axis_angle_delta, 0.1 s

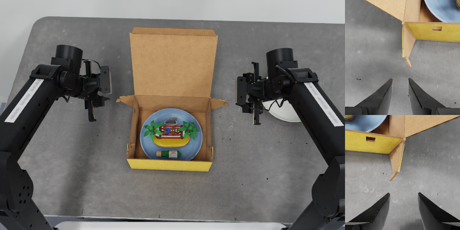R 420 -204 123, 32 39 -86, 94 -3 34, 34. L 429 195 121, 33 -36 -87, -95 -10 -31, 19. Camera -1 -2 848, 45 0 -89, 0 -100 0

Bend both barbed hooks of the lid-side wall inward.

right position: -0.1 0.1 0.0; rotation: -0.90 -0.31 0.29 0.4; gripper: 3.4
left position: 0.1 0.3 0.0; rotation: 0.00 -0.18 -0.98 8.0; gripper: 2.0
